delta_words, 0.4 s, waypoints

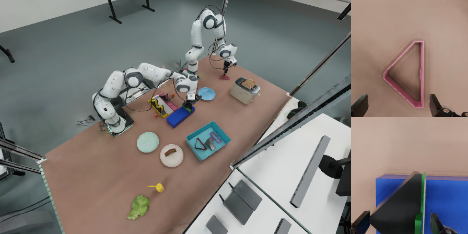R 138 1102 868, -2 100 0, -73 -1 -69, 83. L 609 1128 1413, 0 100 1, -11 1 -99, 84. Camera 1204, 0 83 55, 100 0 0

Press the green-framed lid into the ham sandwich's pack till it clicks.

R right 5 down 13 ccw 1 tipright 1 open 1 L right 0 tipnear 1
